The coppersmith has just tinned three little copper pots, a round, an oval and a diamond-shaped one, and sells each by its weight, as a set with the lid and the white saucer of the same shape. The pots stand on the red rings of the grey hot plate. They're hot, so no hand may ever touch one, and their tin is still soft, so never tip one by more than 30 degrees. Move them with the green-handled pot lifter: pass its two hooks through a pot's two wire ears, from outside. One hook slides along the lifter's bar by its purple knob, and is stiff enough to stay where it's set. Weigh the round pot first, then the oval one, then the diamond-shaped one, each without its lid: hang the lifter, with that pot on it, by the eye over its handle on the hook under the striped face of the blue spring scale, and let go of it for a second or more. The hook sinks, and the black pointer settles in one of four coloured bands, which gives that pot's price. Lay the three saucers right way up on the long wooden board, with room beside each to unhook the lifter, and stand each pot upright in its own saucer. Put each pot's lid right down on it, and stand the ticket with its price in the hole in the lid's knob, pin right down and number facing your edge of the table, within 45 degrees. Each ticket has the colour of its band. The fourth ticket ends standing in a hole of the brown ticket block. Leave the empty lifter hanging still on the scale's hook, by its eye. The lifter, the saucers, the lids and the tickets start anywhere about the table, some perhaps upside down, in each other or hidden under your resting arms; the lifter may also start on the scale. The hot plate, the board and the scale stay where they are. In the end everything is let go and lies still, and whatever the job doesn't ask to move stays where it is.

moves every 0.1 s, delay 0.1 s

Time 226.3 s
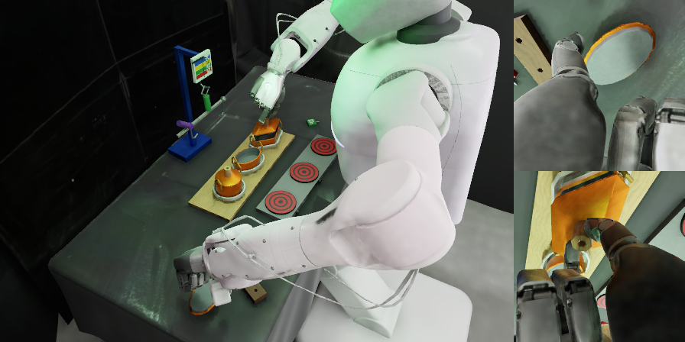C543 R504690519486598517573499568017e583597561 L464698367488597478412500547092e541597334

R500503500
R500504500
R500503500
R500503501
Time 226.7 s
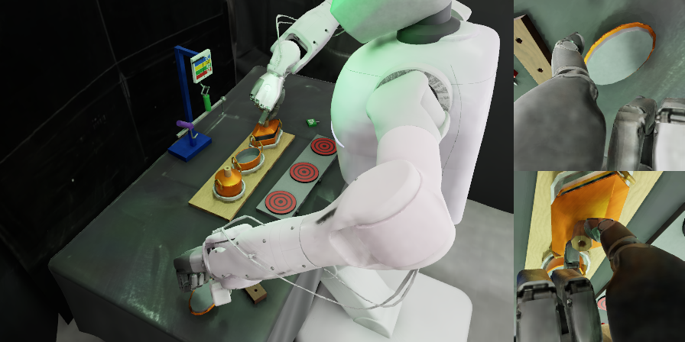C543 R504691519486598517573499568017e582598561 L464698367488597478412500547092e541597334

R500503501
R500503500
R499503500
R499503500
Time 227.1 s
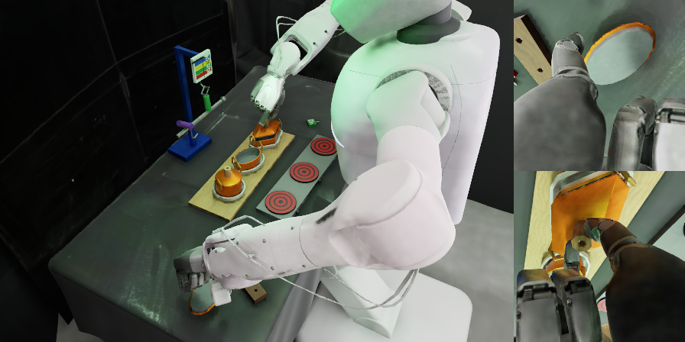C543 R504693519486598517573499568017e582598561 L464698367488597478412500547092e541597334

R500503500
R500503500
R500504500
R500504500
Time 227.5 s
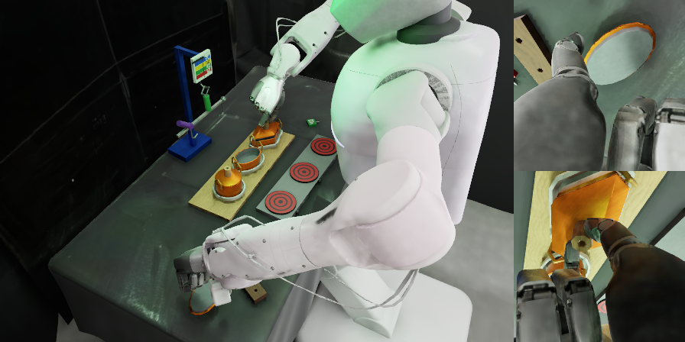C543 R504694519486598517573499568017e581599561 L464698367488597478412500547092e541597334

R500503501
R500503501
R500503500
R500503500
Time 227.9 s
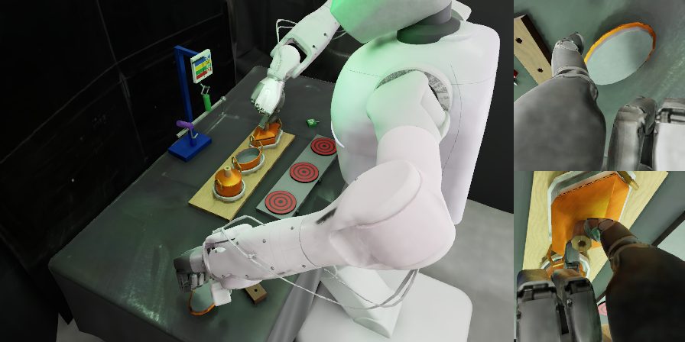C543 R504695519486598517573499568017e581600560 L464698367488597478412500547092e541597334

R499502500
R499502500
R500502500
R500503500
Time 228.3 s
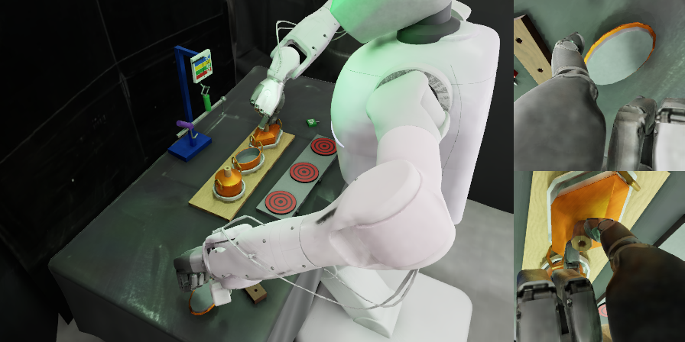C543 R504696519486598517573499568017e581600560 L464698367488597478412500547092e541597334

R500503501
R500500500
hold
hold
